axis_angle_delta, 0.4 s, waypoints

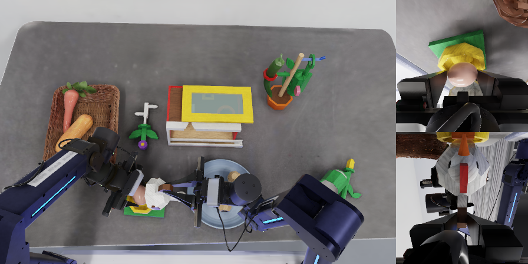R 199 55 144, 6 100 7, -100 6 -1, 14. L 206 137 51, -18 -52 -84, 94 -33 1, 49. Camera 11 10 865, 43 -3 -90, 0 -100 4

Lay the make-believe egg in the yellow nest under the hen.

right position: 0.1 -0.2 -0.6; rotation: -0.88 0.23 -0.42 0.9; gripper: 0.7
left position: -0.1 -0.4 -1.1; rotation: 0.50 0.86 0.11 0.2; gripper: 4.3
